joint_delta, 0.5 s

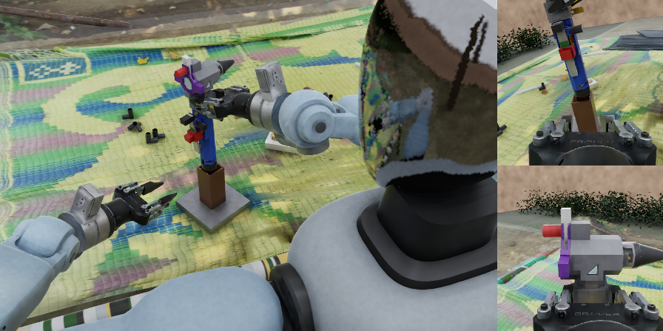R joints 16 61 -44 116 95 -21 62, 586 96 336, 85 43 -30, 45 -89 0, 43. L joints -32 -3 84 -108 -60 -12 24, 488 207 187, 57 -75 -34, -82 -53 -22, 39. Camera -243 272 883, 71 -24 -66, -32 -95 0

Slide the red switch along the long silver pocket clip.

R490491490502466524503457 L500500500499500500500501
